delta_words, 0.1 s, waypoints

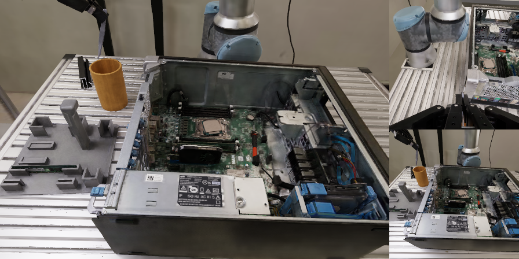R -203 210 557, 66 75 6, 9 0 -100, 4. Camera 470, 4 72 70, 100 -5 0

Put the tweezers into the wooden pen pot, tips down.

R left 5 down 7 away 3 tipright 1 close 4
